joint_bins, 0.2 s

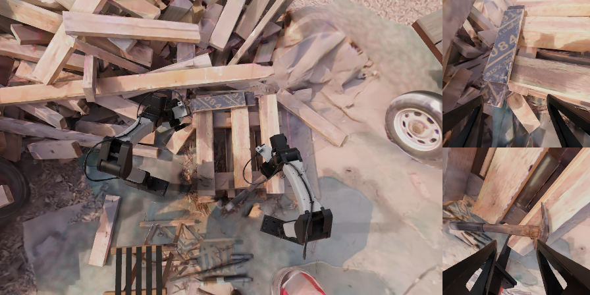R joints 30 96 73 -69 -9 -26, 241 -182 113, -10 13 -99, 82 -55 -15, 64. L joints 1 93 48 -10 30 49, 375 273 80, 50 -49 -72, -79 -59 -15, 98. Camera 50 -18 1168, 20 6 -98, 31 -95 0

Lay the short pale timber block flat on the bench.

129 128 126 130 130 147 165 135 115 119 122 127 129 255
